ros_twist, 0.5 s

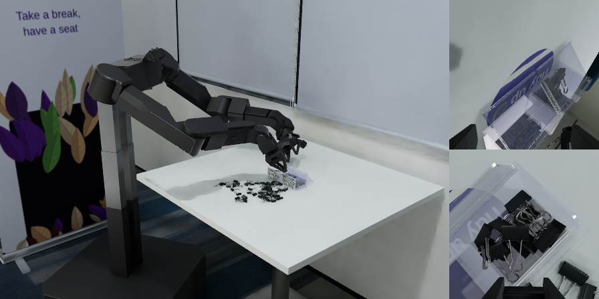R 610 67 79, 51 23 -83, 25 -96 -12, 23. L 598 263 58, 40 -72 -56, 62 -24 75, 60. Camera 987 -1670 802, -32 88 -34, 94 34 0

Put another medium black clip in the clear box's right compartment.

right_twist: {linear: {x: 0.003, y: 0.009, z: -0.002}, angular: {x: 0.02, y: -0.01, z: -0.02}}
right_gripper: {position: 0.020}
left_twist: {linear: {x: 0.000, y: 0.000, z: 0.000}, angular: {x: 0.00, y: 0.00, z: 0.00}}
left_gripper: {position: 0.061}
